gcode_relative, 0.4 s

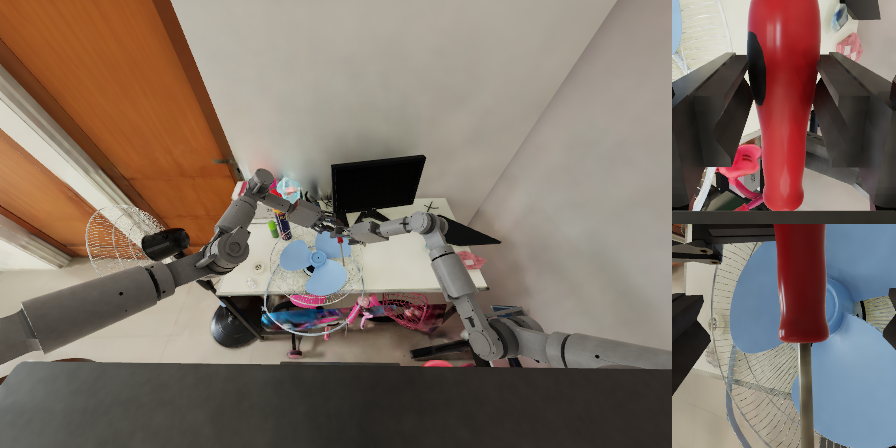R 630 -1 218, 36 61 -71, 9 -78 -62, 74. L 688 12 214, 7 -79 -61, 7 -61 79, 28. Base. Camera 106 2 929, 64 2 -76, 1 -100 -1

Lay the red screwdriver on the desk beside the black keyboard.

T1 G91 G1 X0.4 Y0.2 Z0.5 A0.1 B-0.2 C0.0 S34.6
T2 G91 G1 X0.0 Y0.0 Z0.0 A0.0 B0.0 C0.0 S0.0
